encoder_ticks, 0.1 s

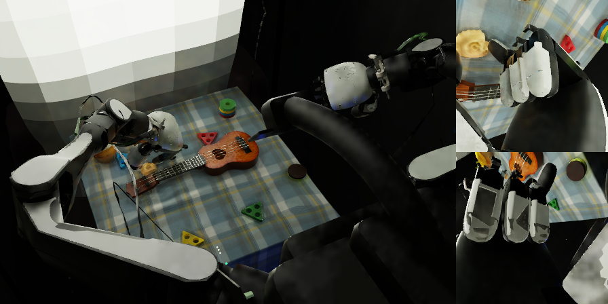R joints -29 -20 57 -87 52 -19, 374 -317 149, 1 0 -100, -44 -90 0, 55, tips 40 115 72, 44 38 85, 26 79 3, 39 82 -12, 57 74 -22. L joints 18 -81 94 131 -41 -23, 520 110 23, -5 32 -94, 25 -91 -33, 33, tips 23 -102 81, 24 -47 86, 19 -76 14, 35 -75 4, 52 -75 -7. Camera -245 248 857, 62 -29 -73, -42 -91 0
1713,1825,2699,1063,2638,1831,55,40,115,72,44,38,85,26,79,3,39,82,-12,57,74,-22,2249,1131,3119,3542,1584,1785,33,23,-102,81,24,-47,86,19,-76,14,35,-75,4,52,-75,-7

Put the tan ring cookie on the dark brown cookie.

1713,1825,2699,1063,2638,1831,61,40,115,72,44,39,85,26,79,3,39,82,-12,57,74,-22,2250,1139,3129,3529,1565,1802,39,23,-102,81,24,-47,86,19,-76,14,35,-75,4,52,-75,-7
